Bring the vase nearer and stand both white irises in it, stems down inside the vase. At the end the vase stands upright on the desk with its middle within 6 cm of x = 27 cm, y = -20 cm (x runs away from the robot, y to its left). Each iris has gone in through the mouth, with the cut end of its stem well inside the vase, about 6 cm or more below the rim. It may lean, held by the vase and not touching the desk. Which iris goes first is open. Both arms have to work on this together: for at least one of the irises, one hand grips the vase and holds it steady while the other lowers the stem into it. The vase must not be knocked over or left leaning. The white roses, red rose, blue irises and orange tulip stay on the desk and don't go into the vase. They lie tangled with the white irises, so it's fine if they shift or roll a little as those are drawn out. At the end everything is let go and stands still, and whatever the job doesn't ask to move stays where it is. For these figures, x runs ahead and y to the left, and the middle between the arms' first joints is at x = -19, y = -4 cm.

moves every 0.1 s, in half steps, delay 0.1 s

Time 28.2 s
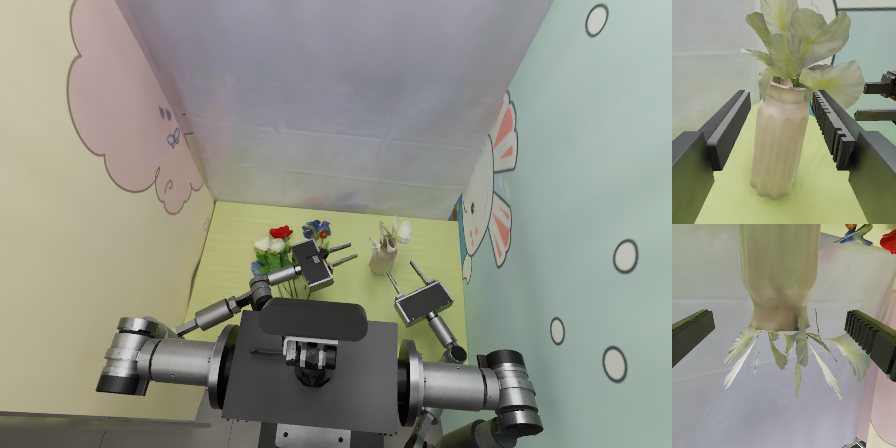C562 R561790368458516589409500458082e558764239 L524779377592508539540486410039e394775305

hold
hold
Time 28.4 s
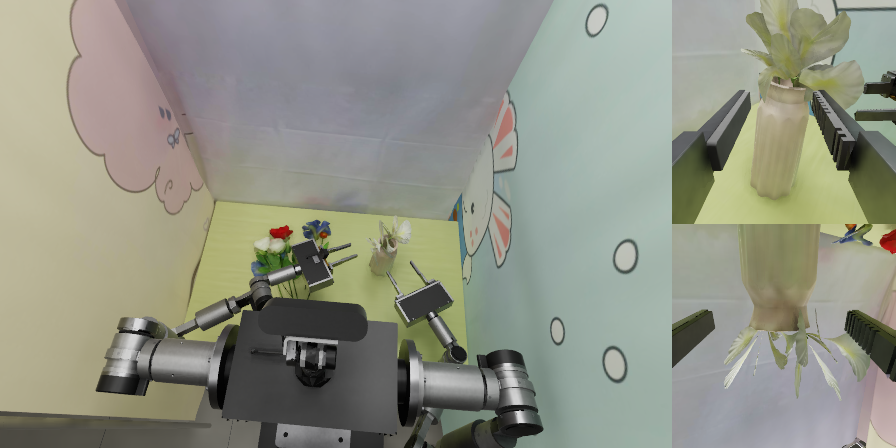C562 R561790368458516589409500458082e558764239 L524779377592508539540486410039e394775305

hold
hold
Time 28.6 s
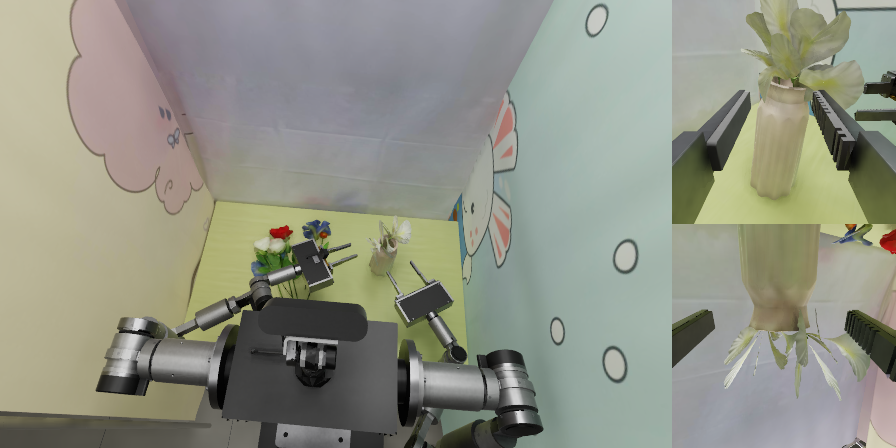C562 R561790368458516589409500458082e558764239 L524779377592508539540486410039e394775305

hold
hold
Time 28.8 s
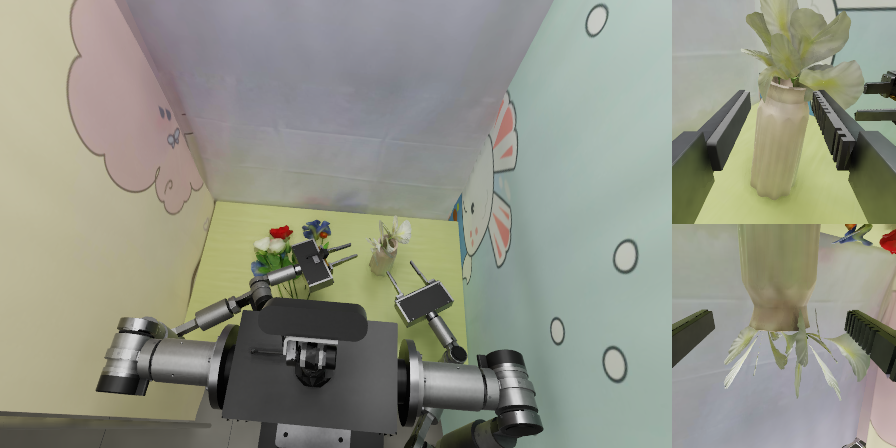C562 R561790368458516589409500458082e558764239 L524779377592508539540486410039e394775305

hold
hold
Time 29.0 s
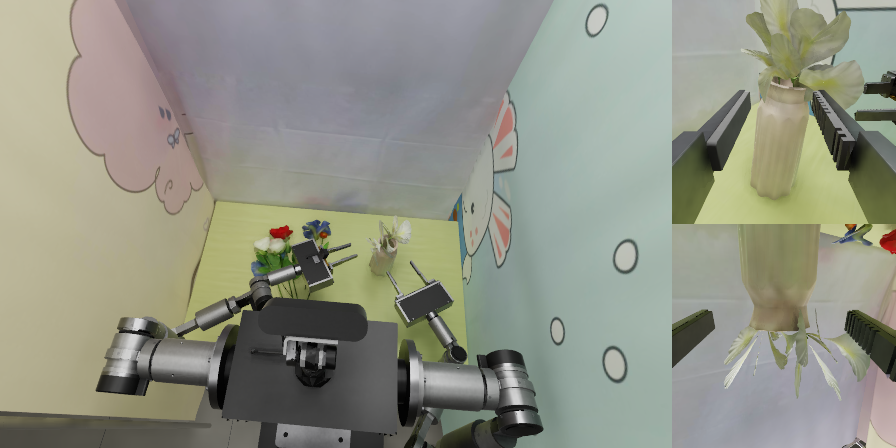C562 R561790368458516589409500458082e558764239 L524779377592508539540486410039e394775305

hold
